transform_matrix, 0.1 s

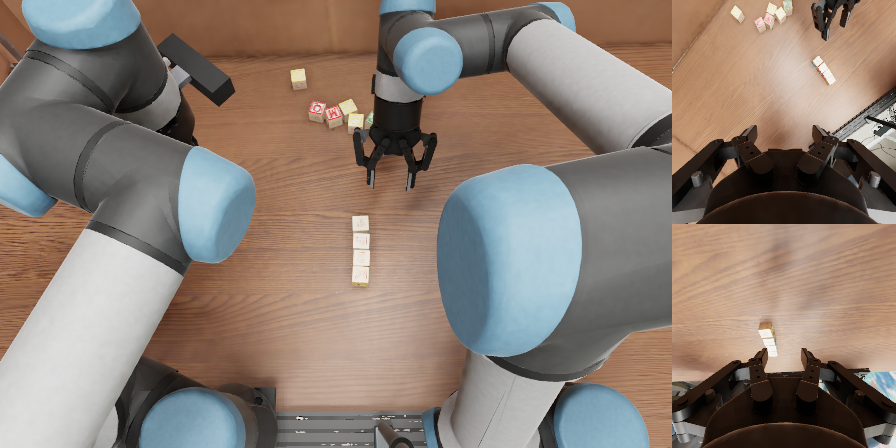R 401 -23 126, -55 6 -84, -12 -99 1, 53. L 325 250 331, 0 0 -100, -68 -74 0, 85. Camera 24 40 916, 35 4 -93, -1 -100 -4
right matrix: 0.828 -0.123 -0.546 0.401 -0.107 -0.992 0.062 -0.023 -0.550 0.007 -0.835 0.126; gripper: 0.053
left matrix: 0.737 -0.676 0.003 0.325 -0.676 -0.737 -0.003 0.250 0.004 0.000 -1.000 0.331; gripper: 0.085

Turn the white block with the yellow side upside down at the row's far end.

right matrix: 0.857 -0.167 -0.488 0.407 -0.145 -0.986 0.082 -0.039 -0.495 0.000 -0.869 0.139
